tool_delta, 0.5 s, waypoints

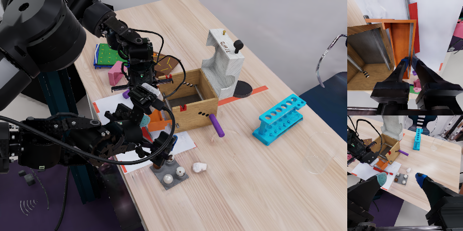R -27 552 479, 53 58 62, 76 1 -65, 69. L -82 710 703, 2 100 0, -98 2 -21, 6. Camera 771, 0 73 69, 100 0 0

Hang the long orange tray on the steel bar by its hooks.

R500500500500500500501 L505486504501502489494
